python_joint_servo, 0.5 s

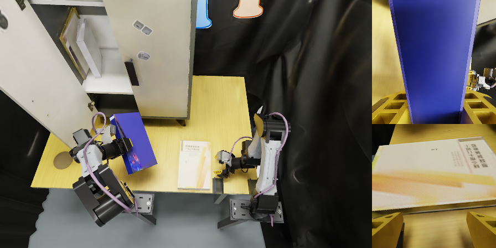R joints 0 144 35 24 -57 -82, 228 -122 63, 5 84 -54, 100 -7 -1, 73. L joints 40 69 30 -41 47 14, 221 287 276, 56 -48 -68, 15 -74 65, 33. Camera -130 30 1160, 47 1 -88, 6 -100 2
right.servo_j([-0.003, 2.505, 0.614, 0.419, -0.994, -1.437])
right.gripper.move(0.073)
left.servo_j([0.690, 1.209, 0.528, -0.713, 0.813, 0.236])
left.gripper.move(0.033)

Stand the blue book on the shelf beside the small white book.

left.servo_j([0.789, 1.136, 0.751, -0.730, 0.895, 0.248])
left.gripper.move(0.000)
